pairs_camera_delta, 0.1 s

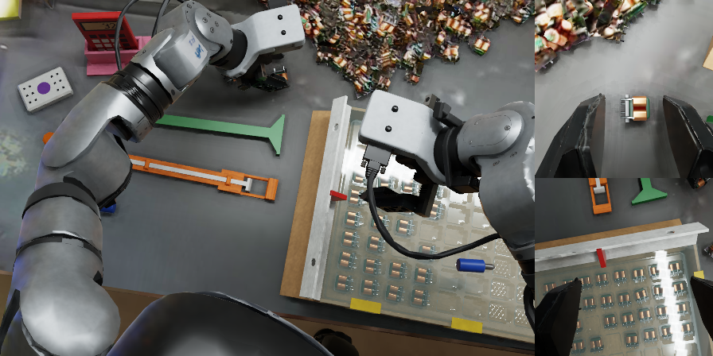R 121 -19 603, -47 5 88, 33 -91 23, 78. L 18 -146 755, 60 7 80, 19 95 -23, 39. Camera 724, 0 -23 -97

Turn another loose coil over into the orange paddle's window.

R: position x=+0 y=+0 z=+0 rotation rx=-0.1 ry=+0.0 rz=-0.1 grip=+1 | L: position x=+0 y=+1 z=+5 rotation rx=+0.0 ry=-0.1 rz=+0.2 grip=+1
